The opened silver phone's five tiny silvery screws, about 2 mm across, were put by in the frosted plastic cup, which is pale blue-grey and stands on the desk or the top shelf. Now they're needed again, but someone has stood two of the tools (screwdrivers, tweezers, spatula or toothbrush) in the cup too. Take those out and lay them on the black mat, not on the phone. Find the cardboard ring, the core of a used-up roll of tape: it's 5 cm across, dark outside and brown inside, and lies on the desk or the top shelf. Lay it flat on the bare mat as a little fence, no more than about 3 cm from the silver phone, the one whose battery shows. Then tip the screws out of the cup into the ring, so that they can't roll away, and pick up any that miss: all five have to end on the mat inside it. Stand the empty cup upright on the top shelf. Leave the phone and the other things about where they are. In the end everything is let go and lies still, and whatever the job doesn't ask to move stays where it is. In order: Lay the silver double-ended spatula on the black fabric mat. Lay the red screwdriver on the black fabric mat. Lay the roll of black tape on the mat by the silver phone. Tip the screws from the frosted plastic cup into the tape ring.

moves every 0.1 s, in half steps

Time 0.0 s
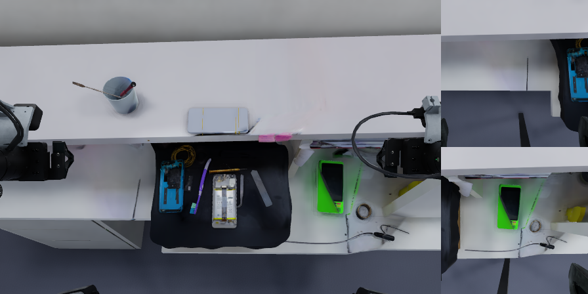C563 R588641312501589546600502495098 L412640317500587549600501498098

L502502504502496498460
L505504506506494495460
L510504517511486491460
L514500525517480488472
L522494536525472484485
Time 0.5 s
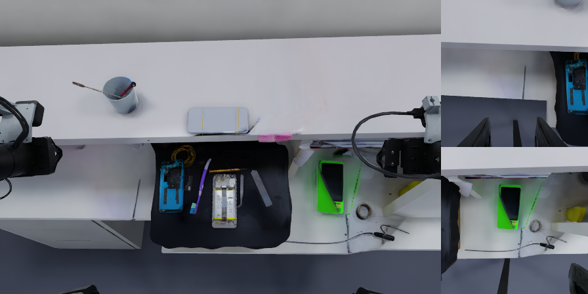C563 R588641312501589546600502495098 L413642322500584554600497504033

L524496542528464477500
L527498554531454471500
L528500562533448467500
L529506570535440464500
L525512572534436460500
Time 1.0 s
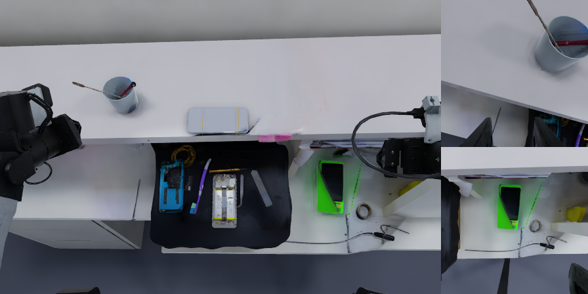C563 R588641312501589546600502495098 L420642338498568573594476526032

L521512568534434460500
L517514567534432460500
L512518561531438465500
L505518556527442469500
L500510544524450474500
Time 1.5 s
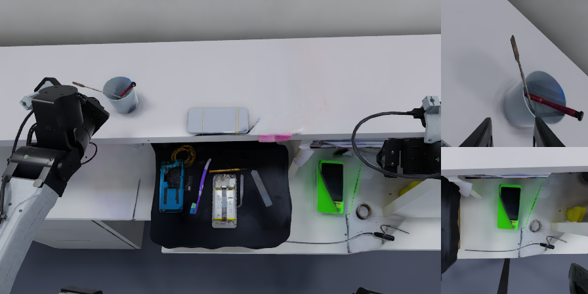C563 R588641312501589546600502495098 L426644354484551585572448545032

L500504536522456478500
L498498524519466484500
L498496516515474488500
L495498509509482493500
L496500502506488495500
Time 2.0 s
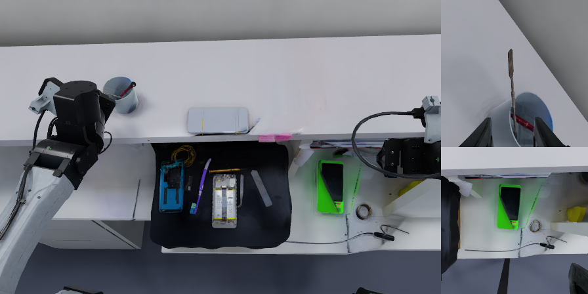C563 R588641312501589546600502495098 L426643359473544586559437551032

L498500500502492498500
hold
hold
L504498502
L504498502
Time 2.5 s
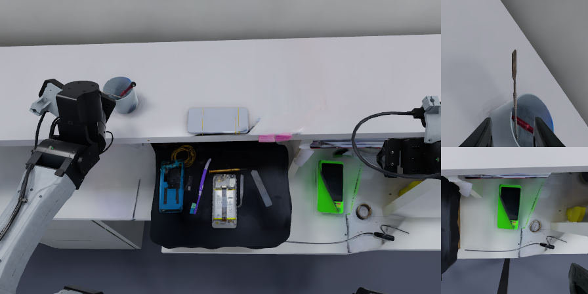C563 R588641312501589546600502495098 L426644359472544585557436552032

L502496502
L500494500
L500494500
L500494500
L500494500
L500494500
L499502514
L497508526
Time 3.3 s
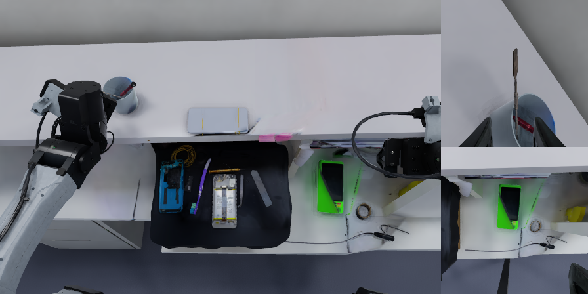C563 R588641312501589546600502495098 L426645359471544585557437552032

L492518545
L486520558
L483516552
L484514542
L493502527504506500500
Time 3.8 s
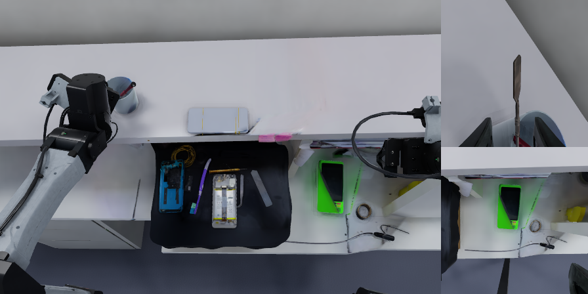C563 R588641312501589546600502495098 L425650368470545584556437554032

L496494517504506500500
L499492508502506502500
L497492506
L497492506
L497492506
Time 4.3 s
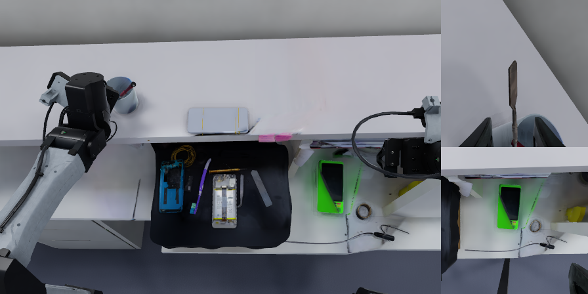C563 R588641312501589546600502495098 L424650369471544585557437552032

L499492506
L500494504
L500496504
hold
hold
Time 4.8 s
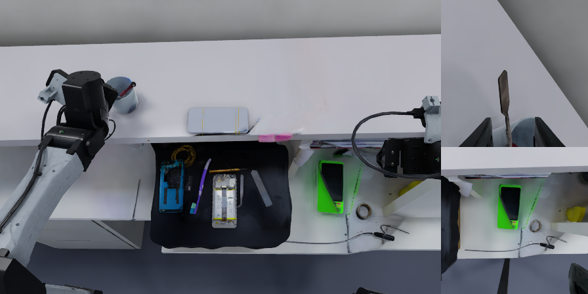C563 R588641312501589546600502495098 L424649369472543586558436551032

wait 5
L500500498500500500493
L500500498500500500493
L500500498500500500486
L500500500500498498486
L500500500500500498488
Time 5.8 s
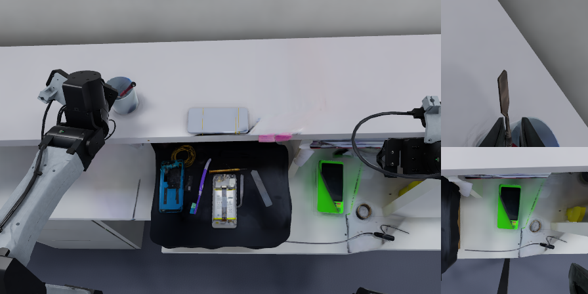C563 R588641312501589546600502495098 L424649370472543586558436551011

L500500500500500500492
L500502498500500500494
hold
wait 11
L500504498
hold
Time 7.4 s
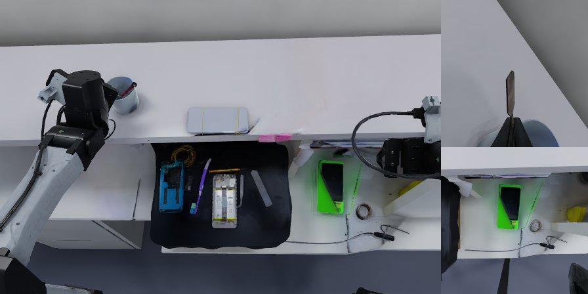C563 R588641312501589546600502495098 L424649370472543586558436551002

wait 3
L496478498502500498499
L490456497504500498499
L479426494
L471398493508500499499
L462370498510500499499
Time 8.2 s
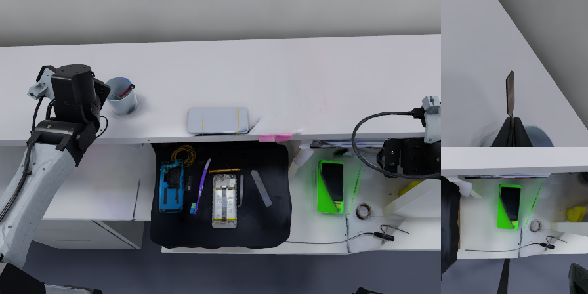C563 R588641312501589546600502495098 L420644368471546584557438554002

L460358498508502501499
L479362474505516508499
L503380451502530516499
L537438428488548525499
L558468416483558532499
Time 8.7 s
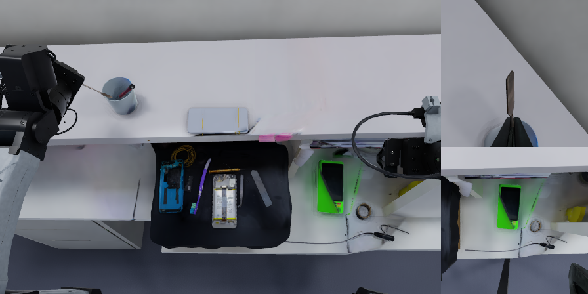C563 R588641312501589546600502495098 L418626359479549584567444549002

L571490409480566538499
L579512408476572541499
L588534415472576543499
L587544421474576543499
L587556427474576543499
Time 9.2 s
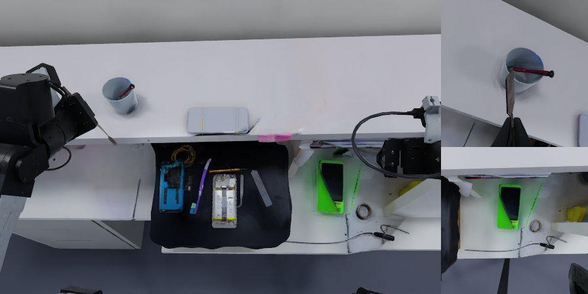C563 R588641312501589546600502495098 L432632339501562578593471523002

L583564428474576541499
L582572432474574541499
L580578434474574541499
L578588436472574541499
L576596438470574541499
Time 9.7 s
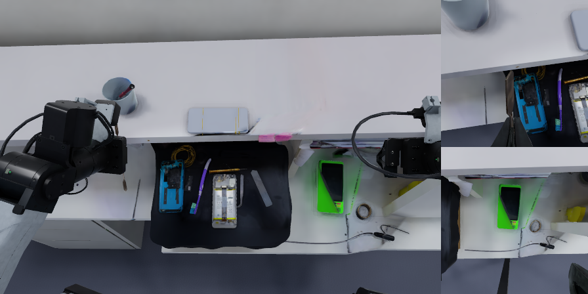C563 R588641312501589546600502495098 L447649324515579559598496480002

L575600440470574541499
L575604442470572541499
L573608441470572541499
L568606439470570541499
L564606439472570541499
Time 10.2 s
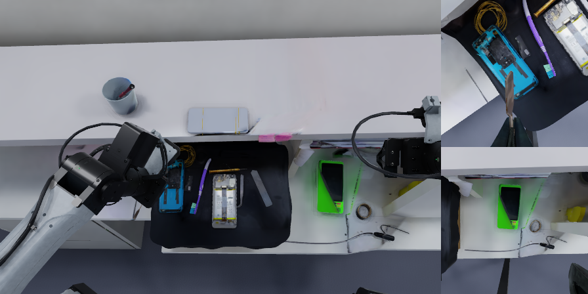C563 R588641312501589546600502495098 L463669311515593533577510437002

L562606440472570541499
L565600443474570539499
L565594447474568539499
L561594448476566539499
L560590452477564536499
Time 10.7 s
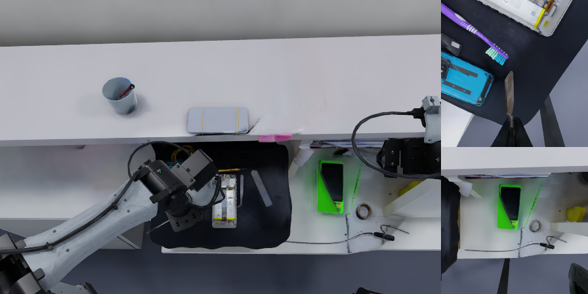C563 R588641312501589546600502495098 L476691299500600509539508408002

L556574460481558530499
L553562469482552526499
L546558477488544519499
L538562482490536517499
L525568489493526513499
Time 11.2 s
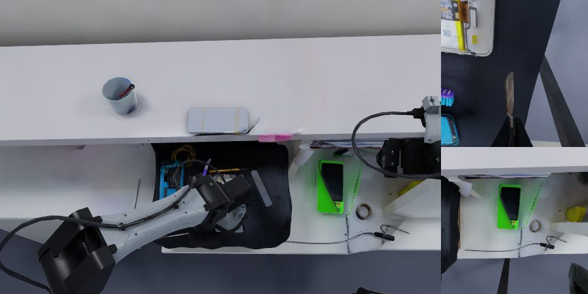C563 R588641312501589546600502495098 L482706291484599498510499401002

L520572496497518508499
L512558501500512504499
L502550496499508506499
L498532496499506506499
L498522496499506506499
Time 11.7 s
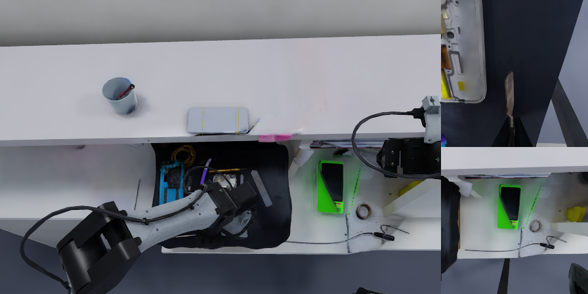C563 R588641312501589546600502495098 L485715291484599498506499400002

L498514496499506506499
L498514496499504506499
L498514496499504506499
L498514496499504506499
L500510496
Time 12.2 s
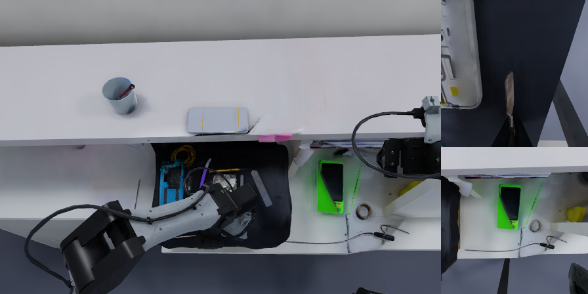C563 R588641312501589546600502495098 L485716291482598498504499400002

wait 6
L502498502
L502498502
L502498502
hold
L502498502500500498515
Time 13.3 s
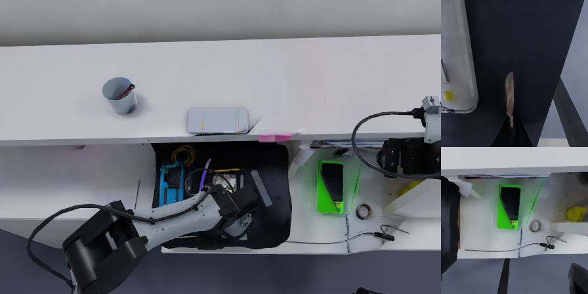C563 R588641312501589546600502495098 L485717291482598498503499400005

L502498502500500498515
L502498502500500498509
hold
hold
hold
L506480503502500498500
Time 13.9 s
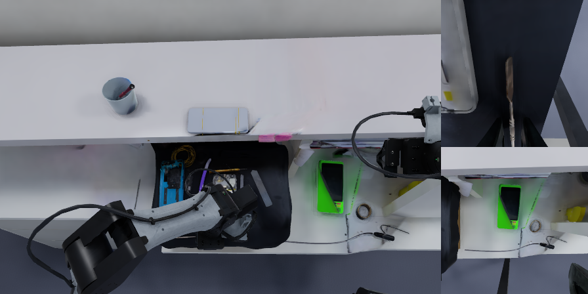C563 R588641312501589546600502495098 L485717291482598498503499400016

L511460507504500496500
L509434509505500493500
L505414506505498493500
L484398524513496487522
L466394546520494482522
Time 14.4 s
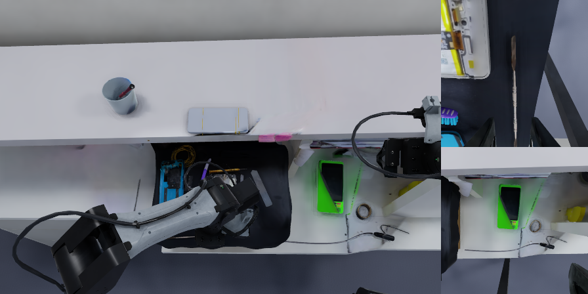C563 R588641312501589546600502495098 L485705292485599500504501400033

L445396570530492477510
L432406585536490476500
L424416586538490476500
L422422584538492478500
L422424582536492478500
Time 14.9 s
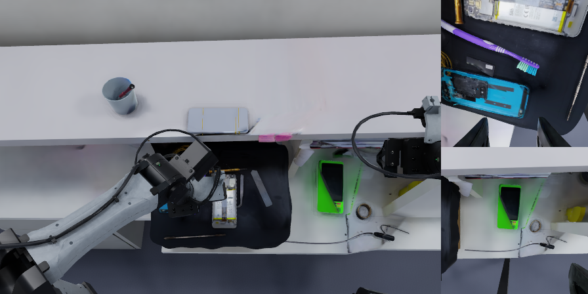C563 R588641312501589546600502495098 L474686311505597524516523404037

L423424580536494478500
L425422580536494478500
L429422577534496477500
L435418577534496475500
L441414574535498472500
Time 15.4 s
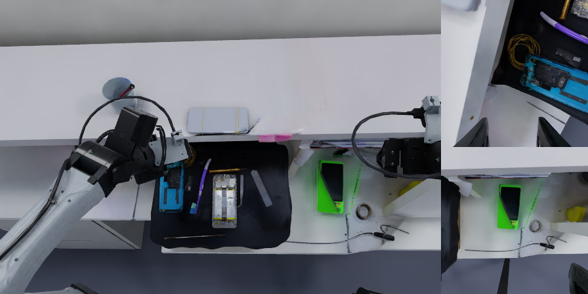C563 R588641312501589546600502495098 L459669333517584552531545417037

L445414574535498472500
L447412576535498470500
L451416577533500471500
L455418579533500469500
L464426568529502471500
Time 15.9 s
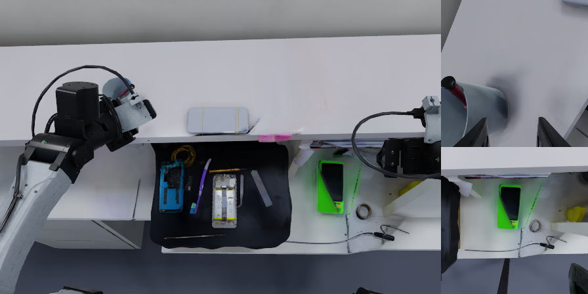C563 R588641312501589546600502495098 L445653352525563573546559434037

L470442559522502474500
L482458538516504478500
L488464525512504483500
L499476508507504487500
L502484504503504490500
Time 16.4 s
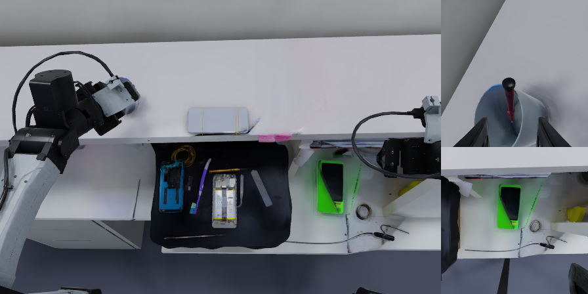C563 R588641312501589546600502495098 L441648359530554579552560439037

L504486502503502492500
L502488502501500494500
L502488502501500494500
L502490502501500494500
L502492502
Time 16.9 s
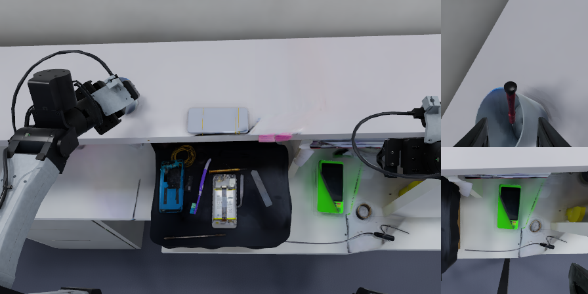C563 R588641312501589546600502495098 L441647359532552579552560439037

L500494502
L500494502
hold
hold
hold
